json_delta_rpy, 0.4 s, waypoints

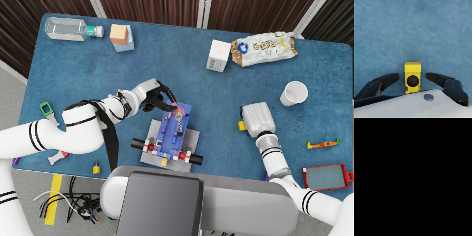R 437 -215 51, -6 17 -98, 94 35 0, 40, tips -10 69 130, -9 130 136, -15 88 81, -33 87 76, -52 92 73. L 409 11 270, -20 -89 -41, 73 14 -67, 15, tips -7 79 136, -5 118 142, 6 89 89, 23 90 84, 42 97 82. Camera 197 -20 1105, 21 3 -98, 13 -99 0

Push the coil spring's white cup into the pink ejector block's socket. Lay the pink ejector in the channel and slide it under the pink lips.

{"right": {"position": {"x": -1.2, "y": 0.3, "z": -6.3}, "rotation": {"roll": -0.2, "pitch": 0.0, "yaw": 0.0}, "grip": 0.45, "thumb": {"thumb_x": 0.0, "thumb_y": 0.3, "thumb_z": 0.0}, "index": {"index_x": 0.0, "index_y": -0.3, "index_z": -0.1}, "ring": {"ring_x": 0.0, "ring_y": 0.0, "ring_z": 0.1}}, "left": {"position": {"x": -5.8, "y": 2.4, "z": -0.4}, "rotation": {"roll": 11.6, "pitch": -11.1, "yaw": -10.3}, "grip": 0.00, "thumb": {"thumb_x": 0.0, "thumb_y": -0.3, "thumb_z": 0.1}, "index": {"index_x": 0.0, "index_y": -0.4, "index_z": -0.2}}}
